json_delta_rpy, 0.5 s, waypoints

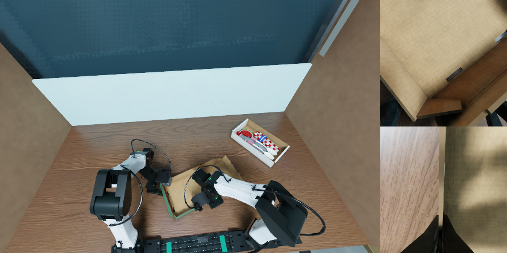R 176 -95 29, 1 -1 -100, 94 35 1, 2. L 260 143 36, -23 -42 -88, -95 30 11, 81. Camera -45 9 872, 65 -4 -76, -8 -100 -2

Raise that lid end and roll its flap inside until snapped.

{"right": {"position": {"x": 7.1, "y": 6.8, "z": 5.0}, "rotation": {"roll": 0.7, "pitch": -1.7, "yaw": 0.0}, "grip": 0.00}, "left": {"position": {"x": -10.1, "y": -20.7, "z": 9.2}, "rotation": {"roll": 5.6, "pitch": 8.7, "yaw": 12.1}, "grip": 0.72}}
